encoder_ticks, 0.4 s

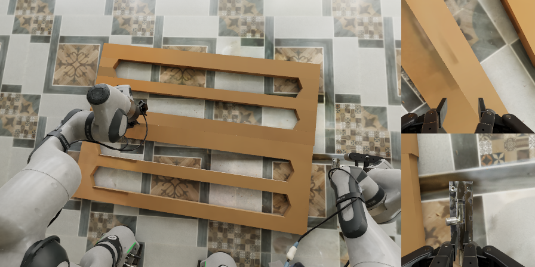R joints -42 35 4 -102 -5 137 -38, 515 -649 82, -1 -1 -100, 4 -100 1, 12. L joints -7 22 10 -120 -6 141 -59, 584 262 116, 0 1 -100, 90 -44 0, 48. Camera 477 -104 1003, 11 9 -99, 22 -97 -6
1574,2450,2093,888,1993,3607,1613,12,1967,2296,2158,688,1985,3649,1381,48

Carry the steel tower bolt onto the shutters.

1671,2480,2011,959,2084,3563,2081,0,1967,2296,2158,688,1985,3649,1381,48
